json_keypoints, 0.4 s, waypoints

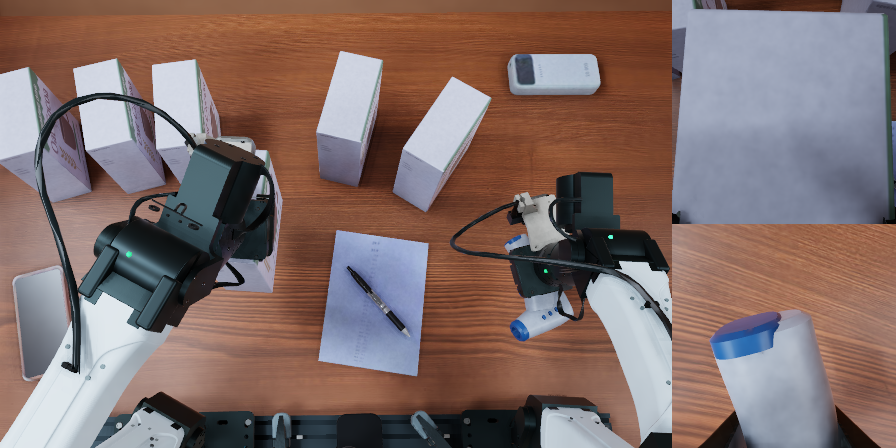R 231 -257 91, 18 2 -98, 23 -97 2, 35. L 266 147 255, 52 -5 -85, -8 -100 1, 61. Camera 33 26 911, 31 0 -95, -1 -100 -1
{"right": {"points": [209.1, -259.7, 208.4, 224.7, -230.4, 89.8, 237.6, -284.3, 91.2]}, "left": {"points": [203.6, 153.5, 357.5, 262.7, 107.0, 255.6, 269.4, 187.7, 254.9]}}

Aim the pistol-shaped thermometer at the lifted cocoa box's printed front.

{"right": {"points": [199.5, -267.4, 141.4, 216.6, -247.6, 23.9, 223.8, -266.2, 23.5]}, "left": {"points": [263.6, 178.0, 337.4, 317.9, 143.6, 234.2, 327.8, 181.8, 234.2]}}
